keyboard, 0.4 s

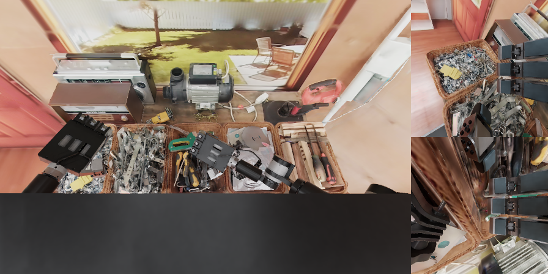R 20 820 334, 23 89 41, 40 29 -87, 17, tips -113 -70 127, -92 -90 121, -68 -108 122, -47 -128 116. L -349 609 238, -38 92 -5, -34 -9 94, 41, tips -112 65 131, -107 111 130, -84 131 131, -61 150 124. Base. Head 0 63. Camera 864, 1 89 45, 100 -1 0

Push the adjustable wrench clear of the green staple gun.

R> f4 w1 x1 L> x1
